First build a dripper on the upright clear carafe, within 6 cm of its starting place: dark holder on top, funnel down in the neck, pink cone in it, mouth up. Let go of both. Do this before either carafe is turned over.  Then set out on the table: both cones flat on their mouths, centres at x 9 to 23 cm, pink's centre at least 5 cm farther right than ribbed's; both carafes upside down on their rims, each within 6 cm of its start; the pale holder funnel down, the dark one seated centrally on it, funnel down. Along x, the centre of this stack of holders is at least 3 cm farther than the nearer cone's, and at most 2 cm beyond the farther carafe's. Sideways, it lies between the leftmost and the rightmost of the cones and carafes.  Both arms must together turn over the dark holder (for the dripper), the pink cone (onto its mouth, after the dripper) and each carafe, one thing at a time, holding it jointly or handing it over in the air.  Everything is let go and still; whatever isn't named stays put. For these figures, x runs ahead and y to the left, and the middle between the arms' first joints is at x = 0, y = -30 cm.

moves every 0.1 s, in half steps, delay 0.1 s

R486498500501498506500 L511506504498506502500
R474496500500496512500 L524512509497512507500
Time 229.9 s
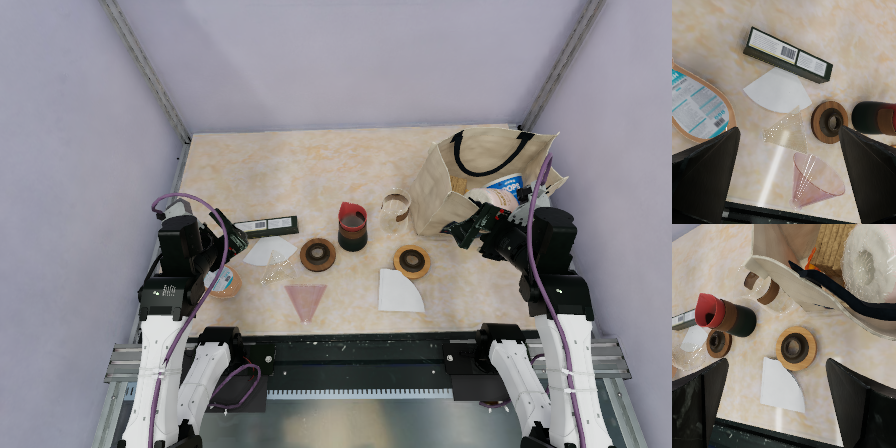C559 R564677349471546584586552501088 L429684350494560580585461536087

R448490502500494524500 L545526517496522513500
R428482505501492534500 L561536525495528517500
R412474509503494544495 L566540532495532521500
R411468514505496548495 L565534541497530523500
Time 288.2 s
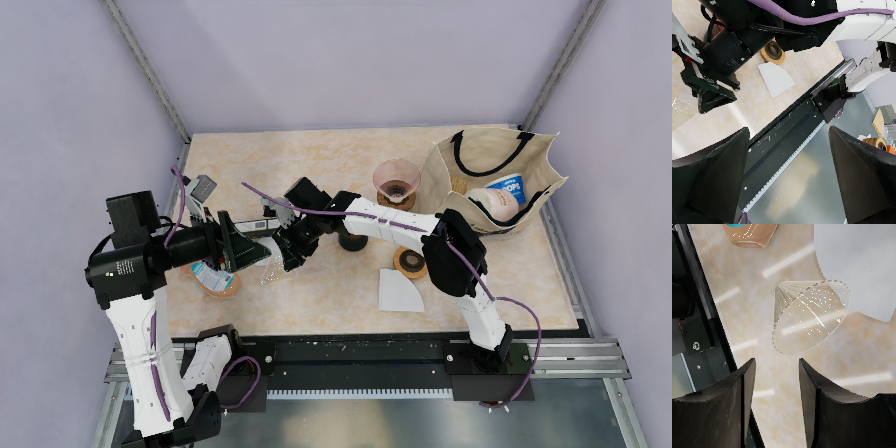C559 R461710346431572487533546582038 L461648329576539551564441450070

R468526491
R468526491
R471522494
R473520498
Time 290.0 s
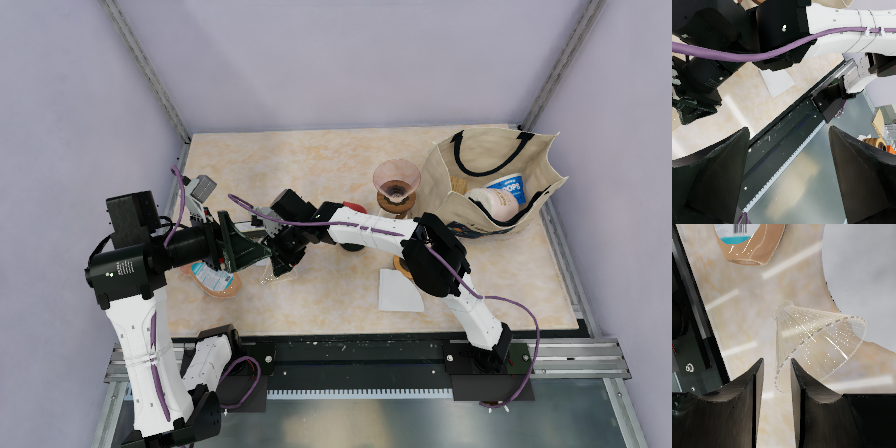C559 R453717344431572487533546583023 L461648329576539551564441450070

R504504497
R504504497
R504504497498500498493
R504504497498500498493
R504502499498500500495
R504504497
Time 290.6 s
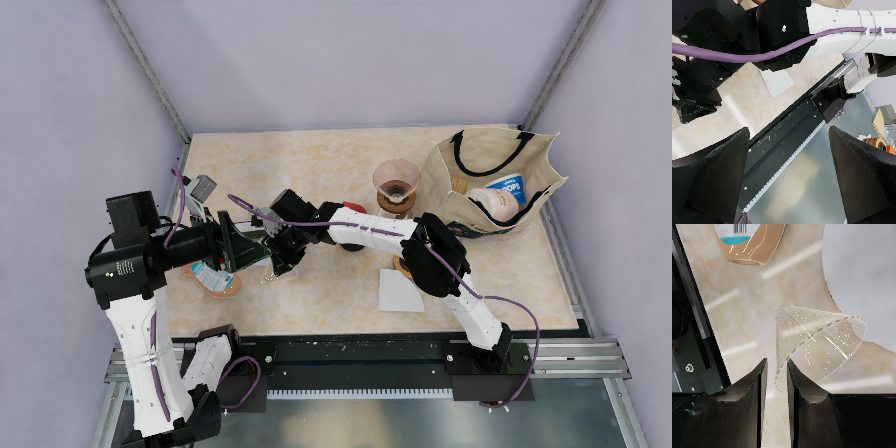C559 R453717344431572487533546583017 L461648329576539551564441450070

R504504497
hold
R500498500500500500483
R498496500500500502483
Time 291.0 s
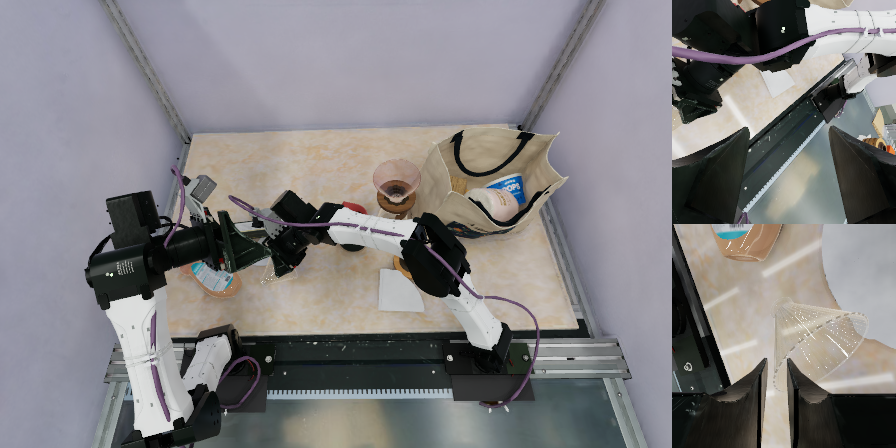C559 R453718343432572487533546582009 L461648329576539551564441450070

R498496502500500502491
R498496502
R498496502
R498496502
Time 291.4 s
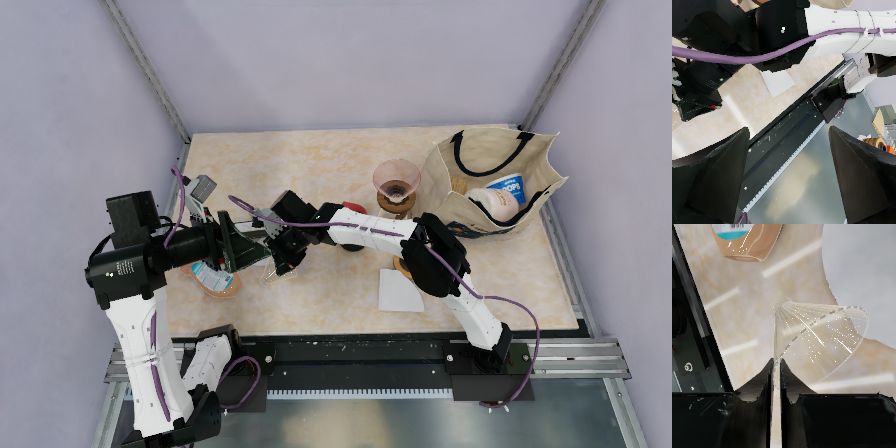C559 R453718343432572487533546582004 L461648329576539551564441450070

R498488502 L501518504495502495500
R498478502 L503536506493502491500
R502468500 L506564511487504484500
R508456499501500504496 L510574515487506480500
R510450498 L510564515490508477500
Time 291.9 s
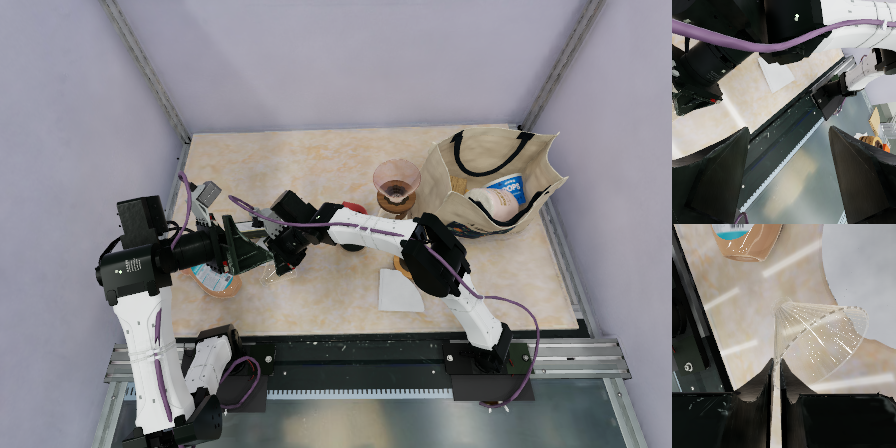C559 R453718343432572487533546582004 L461656330578541548562436454070

R533444489500502514496 L513554518492508477500
R556436481499502522496 L517548518496508476500
R573424475497504533496 L519534515499506478500
R568410483495508543496 L520518513501506482500
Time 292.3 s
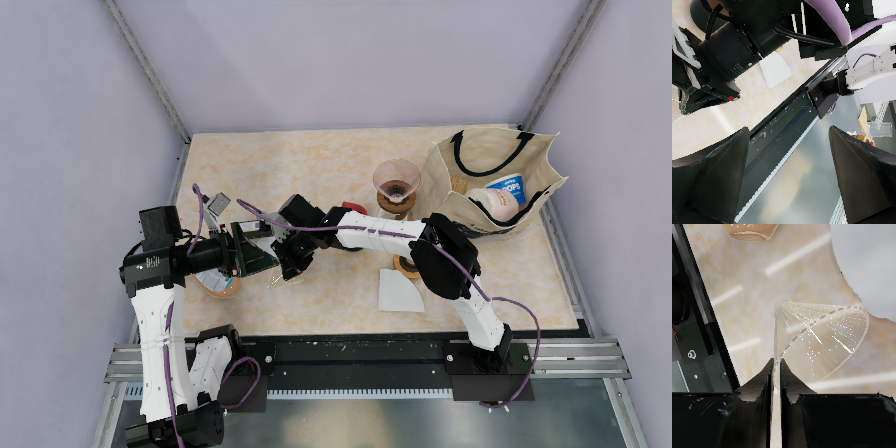C559 R462717338431571484533549581004 L462671332582538544555427460070

R538414500498508543496 L518496509504506487500
R529402504495508543496 L518490509504506489500
R520392501490508542496 L517492507503504491500
R523402494490506538496 L517496504501502492500
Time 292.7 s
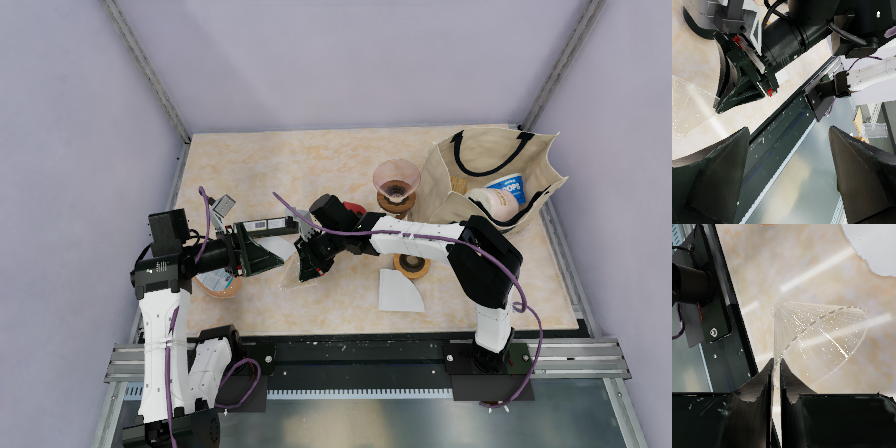C559 R470710336422560486530556577004 L464671334583535543553426458070

R527392494485508537496 L515498504501502494500
R525384494483508537496 L511500508
R525390494483506533496 L510502511
R534390495481506535496 L510506511
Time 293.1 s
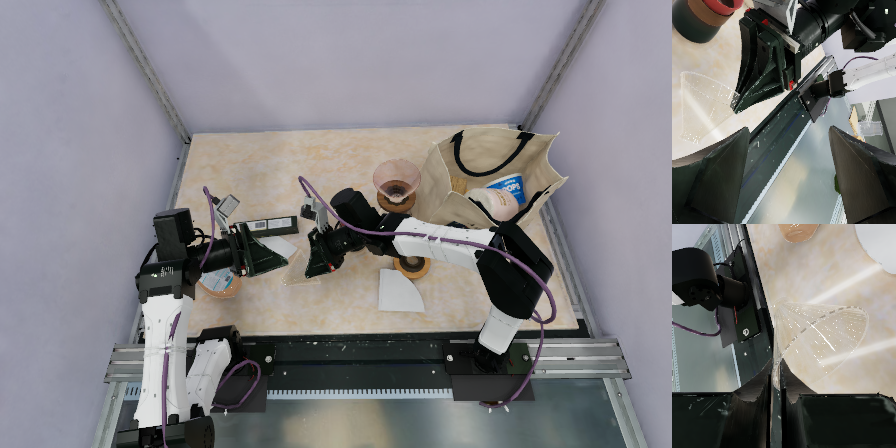C559 R475699335413548486525566571004 L466671334585532541549425456070

R542392496481508537496 L508506511
R540408496483506535496 L505504509
R542412500485506537496 L503504510
R537418502492504538496 L503504508
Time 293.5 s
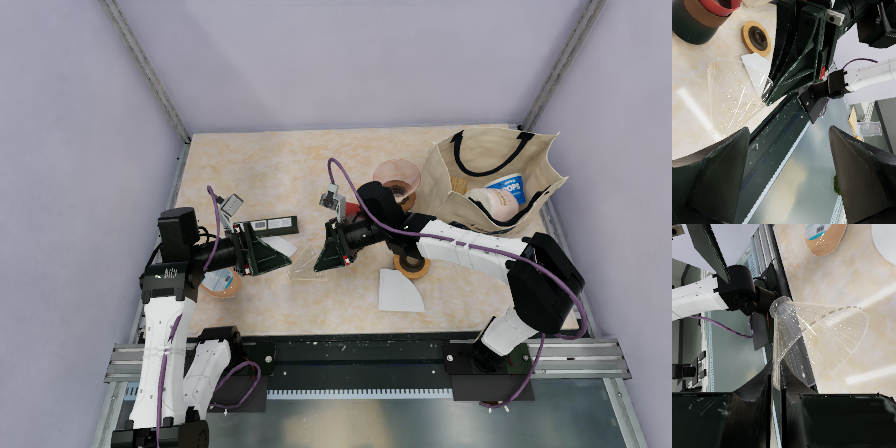C559 R481687334407534486519576562004 L468671334585532541549425456070

R537430502493504535496 L503504506
R529438504496504529496 L501504506
R525442504500502528496 L499504506
R523448507502502526496 L499504506
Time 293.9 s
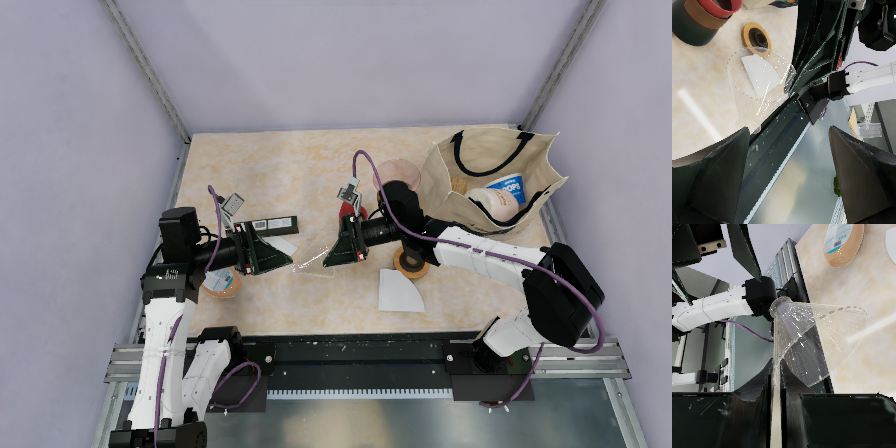C559 R486681334403521488511582557004 L468671335585531542549425456070

R523458507504502524496 L499504504
R522460509503502522496 L501504504
R519462507505502519496 L500504502
R519462507505502519496
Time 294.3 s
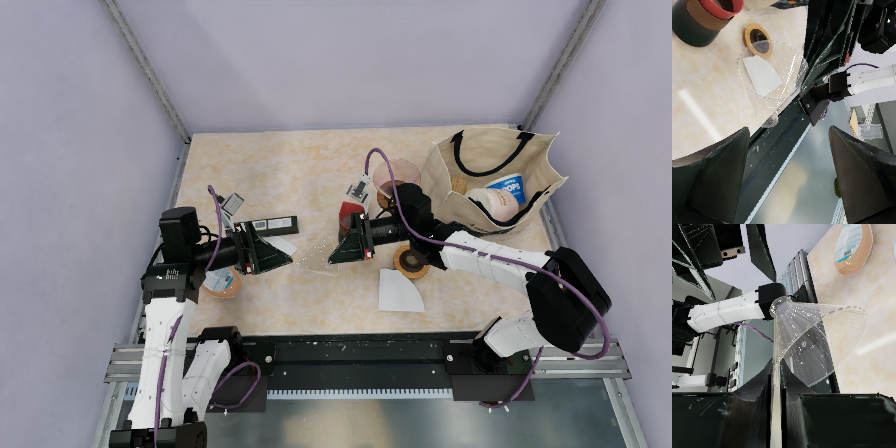C559 R490678335401513489504584555004 L468671335585532542550425457070

R519462507507504519496
R517464505507504517496
R513468506506504513496
R509472505508502511496
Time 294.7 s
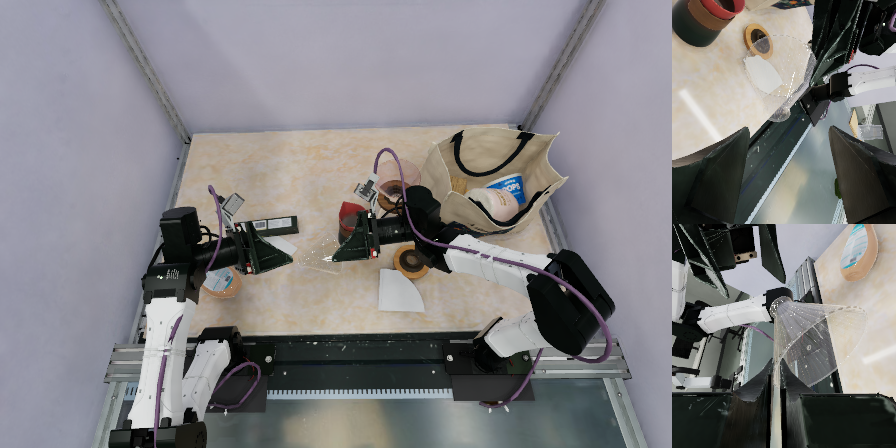C559 R492677335401508490501584554004 L468671335585532542550425457070

R507476507507502509496
R505482505507502507496
R505484507505502505496
R505484507505504505496
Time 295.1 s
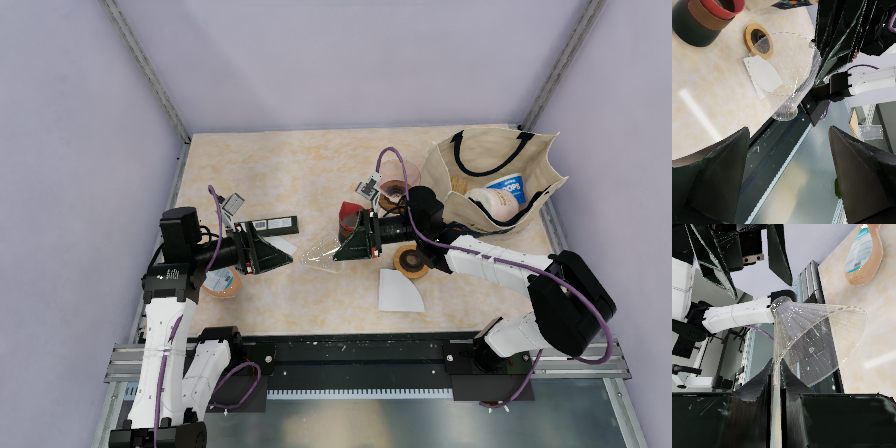C559 R492675335401505489498583555004 L468671335585532542550425457070

R505486507505504503496
R503488504
R500494502
hold
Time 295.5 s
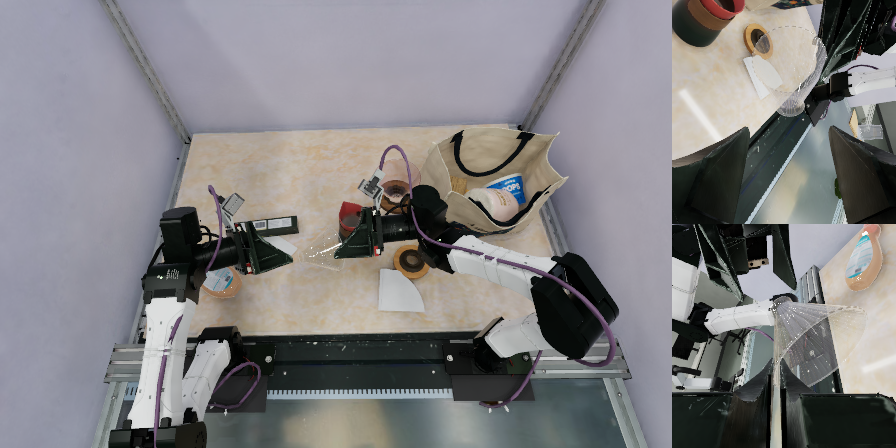C559 R493673335401504490497582557004 L468671335585532542550425457070

R499502504
R499502504
R499502504
R498502502
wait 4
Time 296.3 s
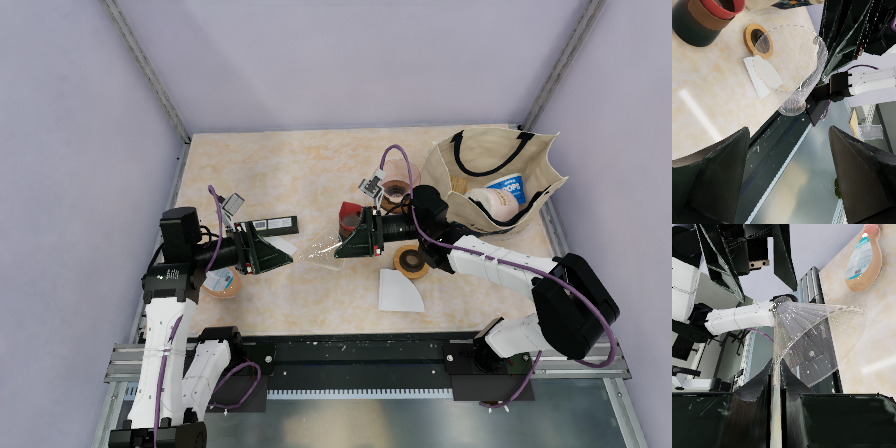C559 R493673335401504491498582557004 L468671335585532542550425457070

hold
L508502501
L515504504
L526508508
L528508514
L525506520502494500500
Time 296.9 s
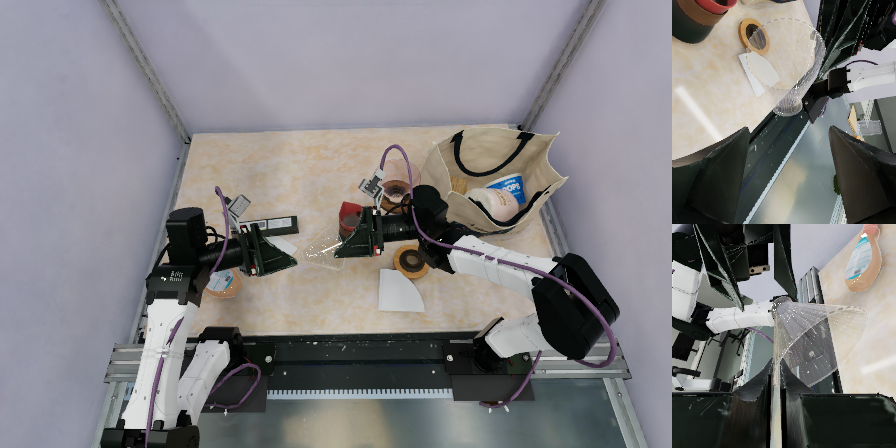C559 R493673335400504491498582557004 L471673334586532539548424456070

L520502523502490500500
L514500526504490499500
L512500524504490499500
L512500523504492499500
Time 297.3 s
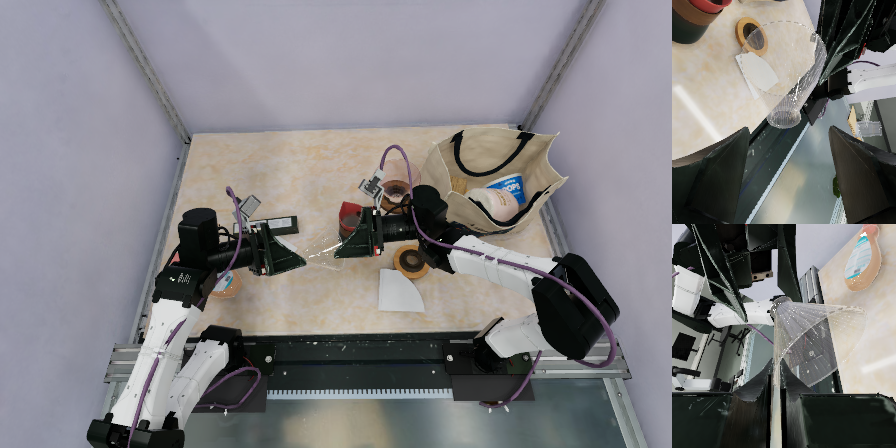C559 R493673335401504491498582557004 L475674335586532539548424457070

L509500521504492499500
L509500519504494499500
L509502519502494500500
L507500517
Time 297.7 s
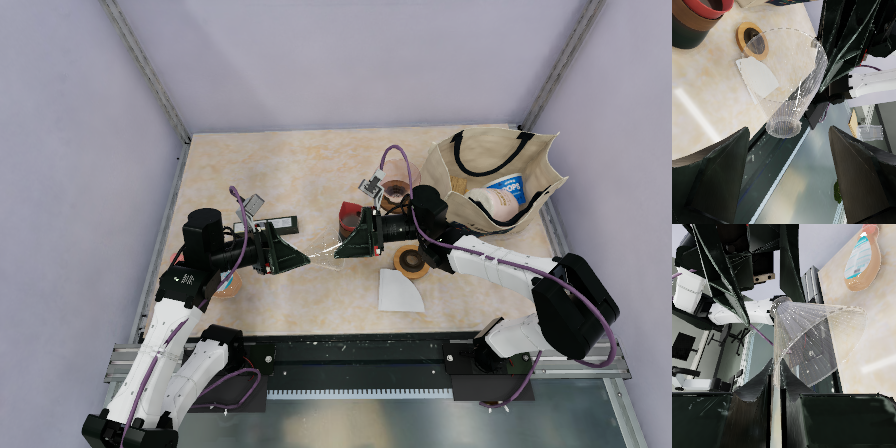C559 R493673335401504491498582557004 L477675336586532540549424457070

L502500516
L500500514502496500485
L498498512502496500485
L498498510502496500489
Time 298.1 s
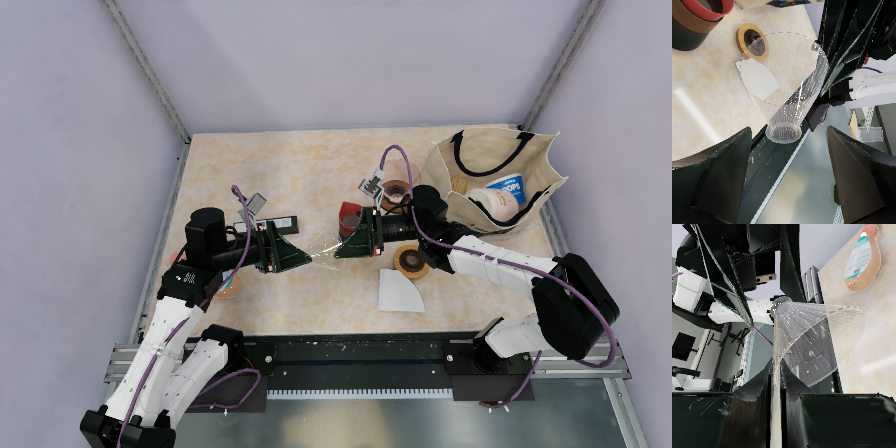C559 R493673335401504491498582557004 L478675337586532541549424457055

L498500510
L499500508
L499500506
L501500504500498500488
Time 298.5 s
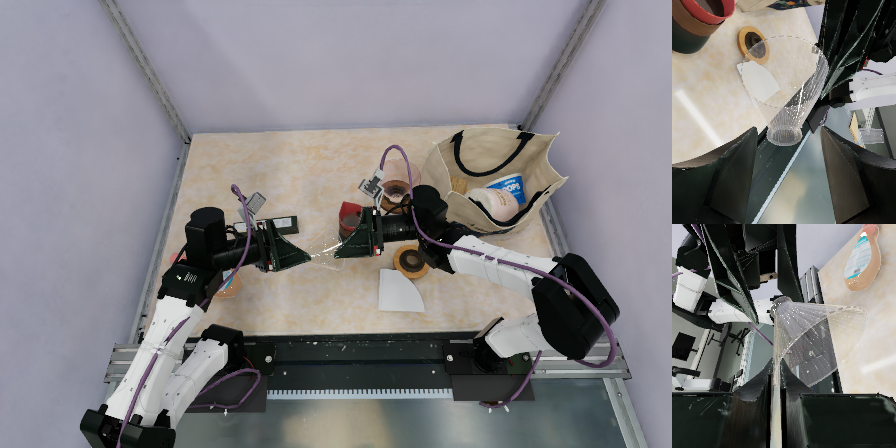C559 R493673335401504491498582557004 L478675338585532542549424457055

L498500502500500500488
L500500500500500500491
hold
hold
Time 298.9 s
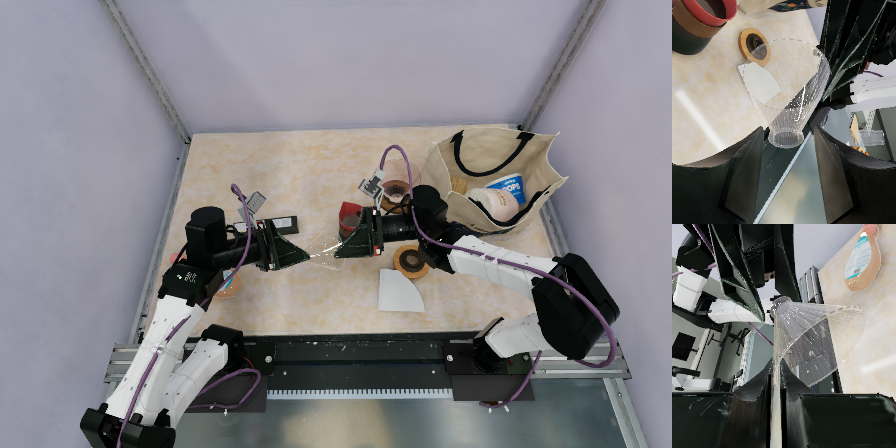C559 R493673335401504491498582557004 L478675338585532542549424457043

hold
L500500498500500500460
L500500498500500500460
L500500498500500500470
L502498498502502500472
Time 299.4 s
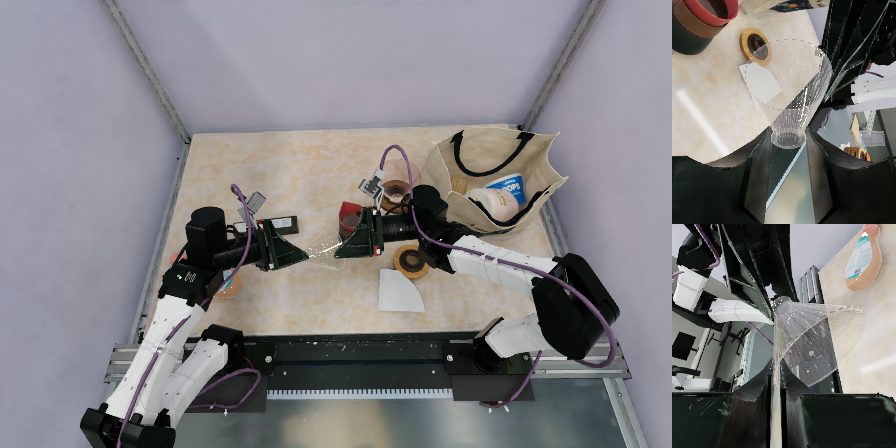C559 R493673335401504490498582557004 L477675338585532542550424458029

L502498498502502500472
L502498498502502500472
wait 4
R500500502500500500540
R500500502500500500540
R502500502500500500538
R502502500500498500507
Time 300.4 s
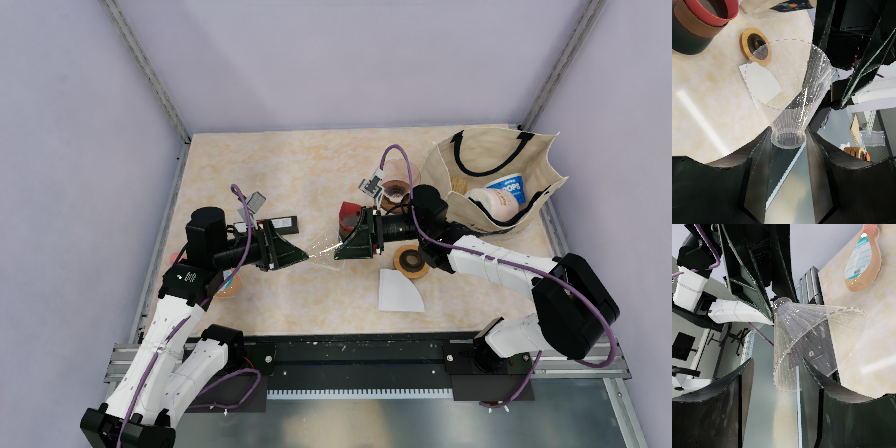C559 R493673335400504491498582557044 L477675338585532542550424458029

R512502500
R522502501
R541500504 L496504499499500506490
R557500499 L491510497496500511490
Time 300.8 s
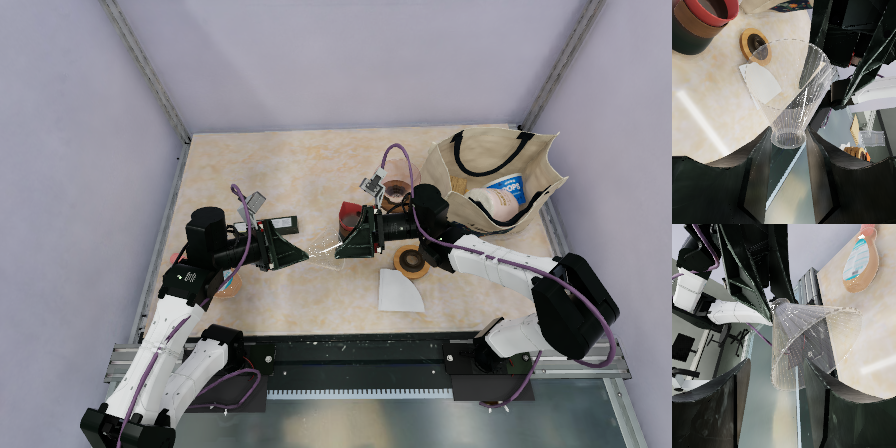C559 R494673337400504492498582557047 L477675338585532542550424458029

R564504492500498500500 L485524496489502524490
R562510482 L479532495485502533490
R547522475499496496500 L473536496482500541490
R533530475499498496500 L467544495483500547490
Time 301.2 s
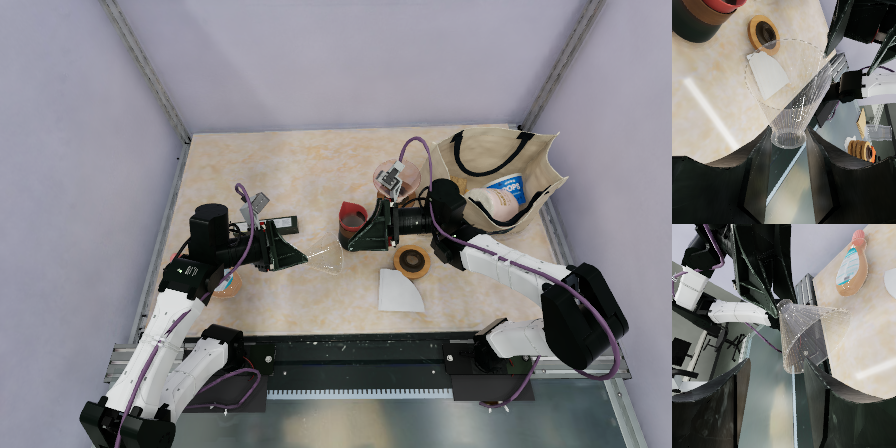C559 R502671339400502495499581559047 L476679338582543539557428461029

R518530475 L462550490482500551490
R511530476497500496500 L460552488482500553490
R507524483 L457552486480500554490
R508520485 L457550486480500554490
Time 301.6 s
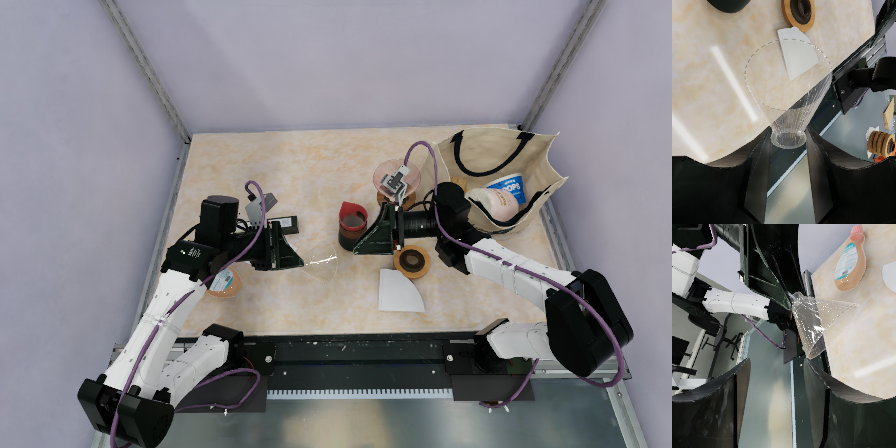C559 R503673338400503495499581559047 L473687338571563532571438466029

R508518485 L455548487480500554490
R508518485 L453544487482500555490
R508518485 L451546487482500555490
R508516487 L449546486481500558490
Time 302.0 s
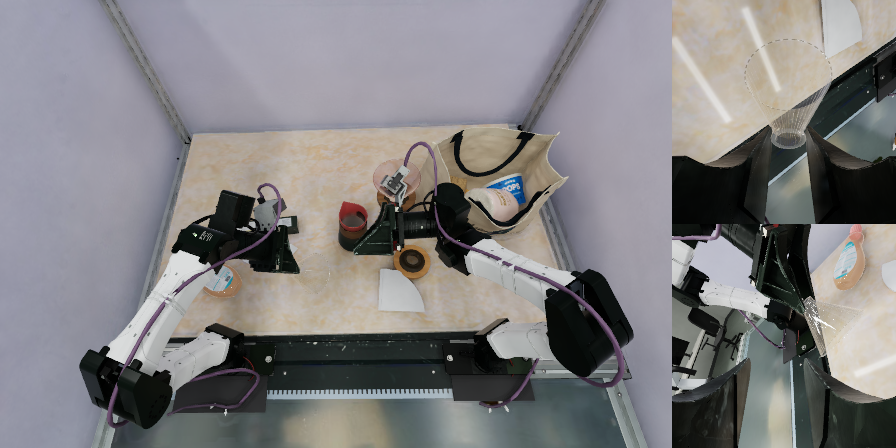C559 R503673338400503495500581559047 L469694337557578525581450470029

R506512489 L448546488481500560490
R505506493 L446544488479500560490
R501504496 L446542488481500560490
L443542486481500560490
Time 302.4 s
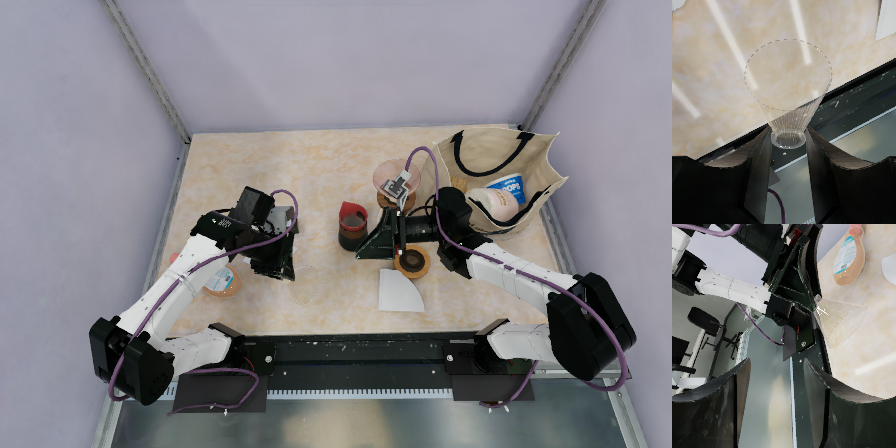C559 R504675336400504495500581558047 L464704335534593514592471473029

L445540486482500557490
L446538488482500555490
L452534491485498547490
L458532492488496540490
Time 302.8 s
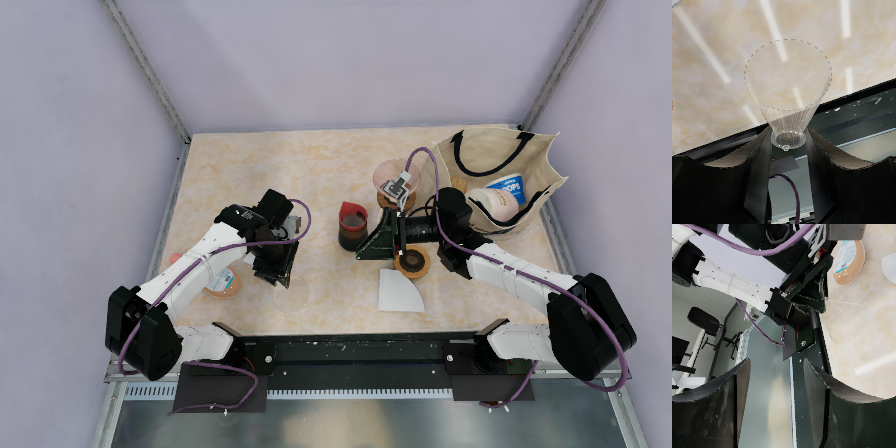C559 R504675336400504495500581558047 L459712334513599505595489471029

L466518491492496529490
L470518490495496523490
L474520488495496519490
L476524488495496517490
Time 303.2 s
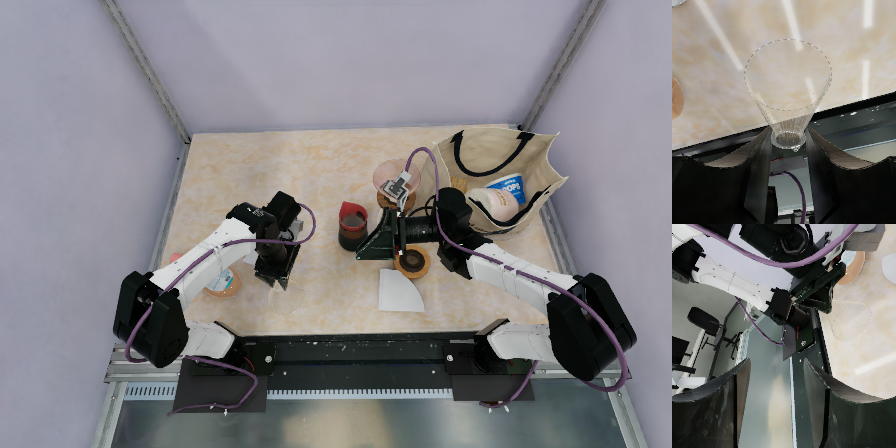C559 R504675336400504495500581558047 L458715334506600504596495471029

L478520487494496515490
L480518489496496515490
L480518489496496513490
L480520487496496513490
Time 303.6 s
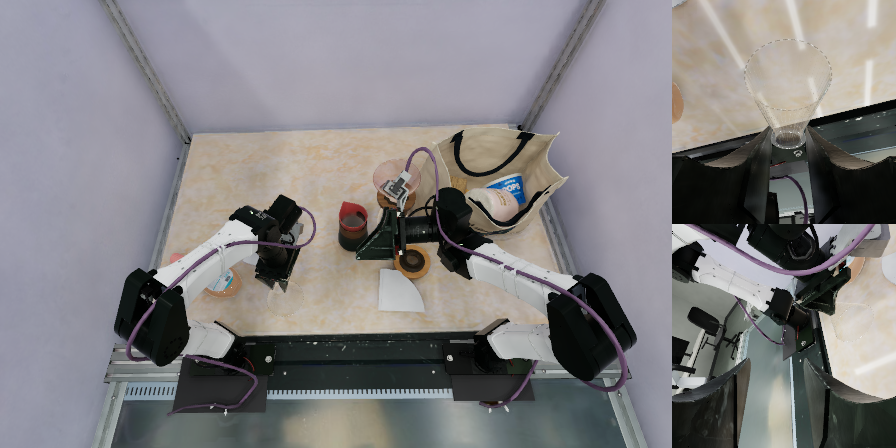C559 R504675336400504495500581558047 L457718334505600503596496471029

L480518487494496513490
L480516489494496513490
L480512489494496513490
L480512489494496513490
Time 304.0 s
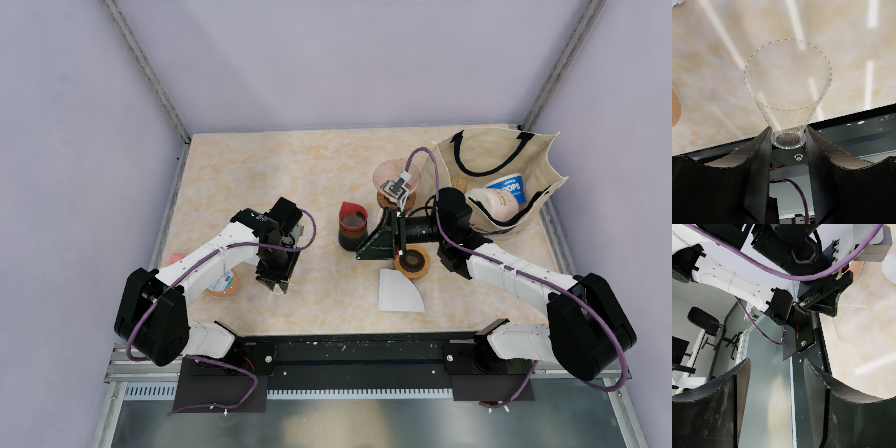C559 R504675336400504495500581558047 L457719334505600503596496471029

L480510489494496513490
L480510489494496513490
L480510489494496513490
L482510489494496513490
L480510489494496513490
L480510489494496513490
L480510489494496513490
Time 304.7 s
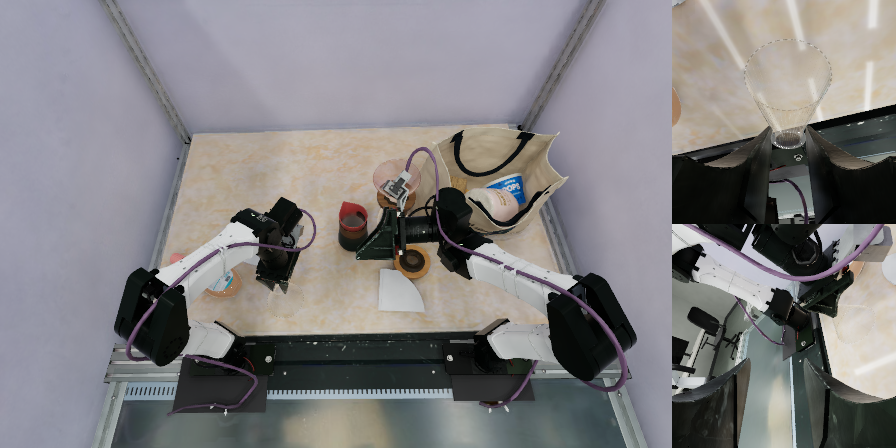C559 R504675336400504495500581559047 L457719334505600503596496472029

L482510489494498513490
R503500506503500493500 L482510489494498511538
R506500511508502489500 L480508489494498511538
R512498524515504479500 L480508489494498511535
R516488536522508472500 L482500491496498511500
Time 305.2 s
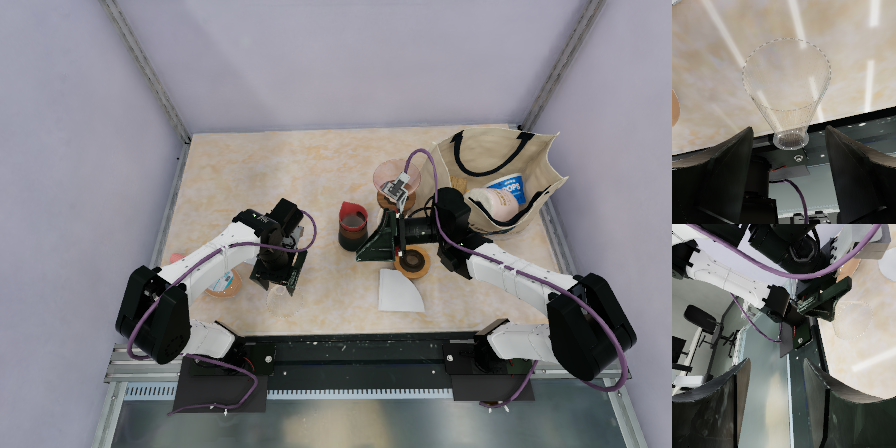C559 R504677336400507495503581559047 L457720334504600502596497472064

R521480545529510467500 L484488490497498509500
R527488546531512463500 L486480490497498507500
R533500544528512459500 L491460491
R535508541526512456500 L493444497
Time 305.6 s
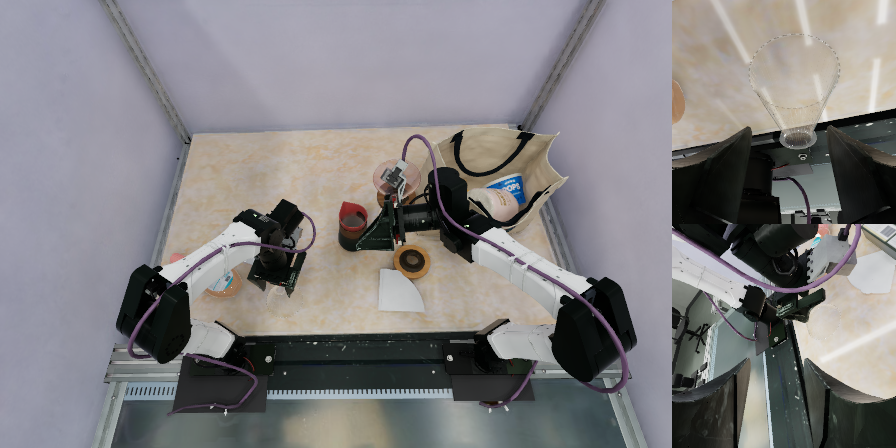C559 R506674343402520501515570570047 L455721333500600501596500472066

R537510541525510454500 L505432503503498495500
R537512541525510454500 L511428504504496489500
R538514539523510452500 L521436503503494479500
R540512534523508452500 L531442505503492469500
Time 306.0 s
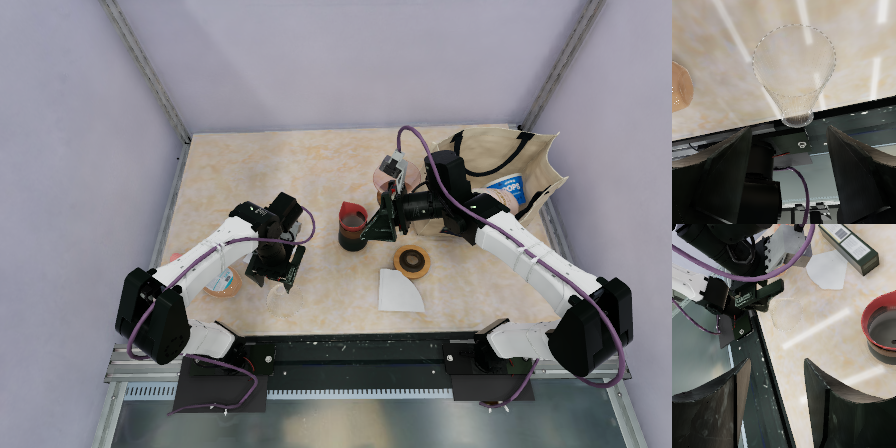C559 R509674350409540511532552579047 L455713334501600503596500472066

R539508532525508450495 L546448509504490459500
R539504530525506450495 L559452513505488451500
R540502526524506448493 L568452518506488445500
R540502524524504448500 L577452525509486440500
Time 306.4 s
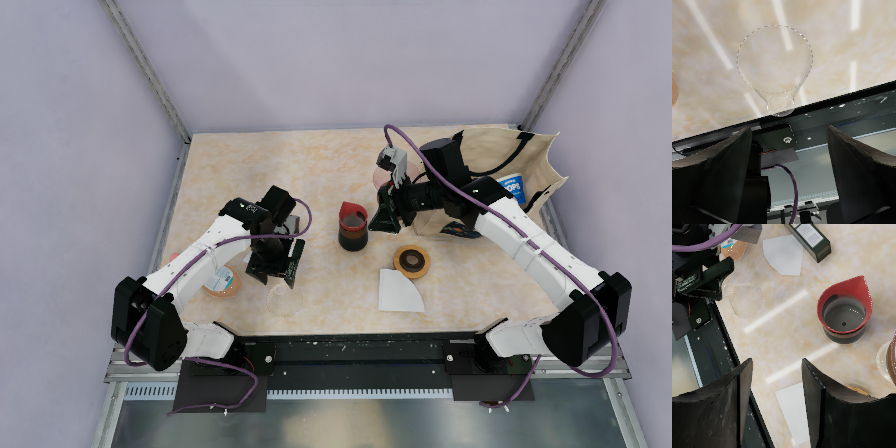C559 R514674356420556521545533583042 L460709334516599502596485477066

R542500526526504445495 L580450534510484436500
R542498526526504445500 L581450538510484432500
R544494526526502445500 L577454541508482432500
R544490524524502446500 L573460543506482432500
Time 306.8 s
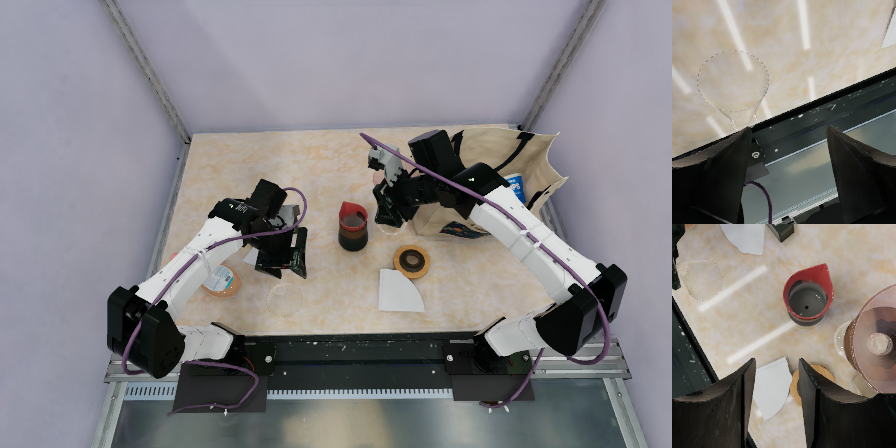C559 R518674360436570531551510585038 L469705339540591509591462484066

R546486523524502444500 L570458548506482432500
R546482521522502444500 L569454554507482430500
R545480519521500442500 L567448556509482430500
R547478517519500442500 L568444558509482430500
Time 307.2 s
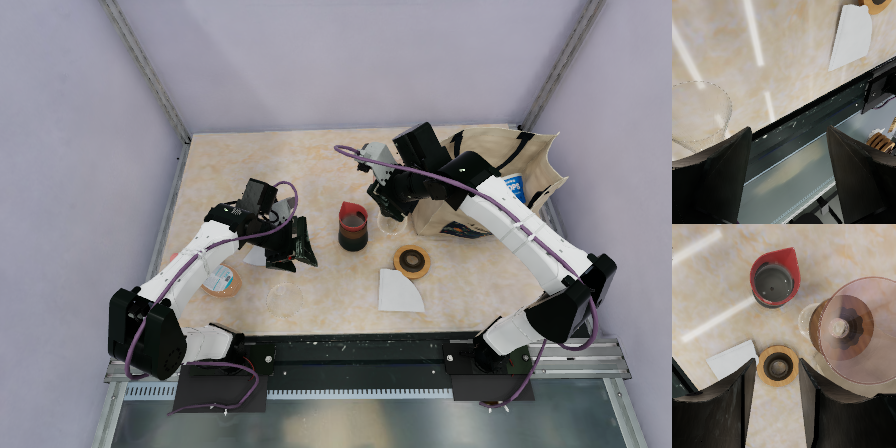C559 R521673364452579539551489585038 L476704344557581513582443494066

R549476517519500442500 L565434555509486428500
R551476516520500444500 L561424553511488427500
R549478515518500449500 L556412546511492425500
R545480513517500453500 L550404539511494427500
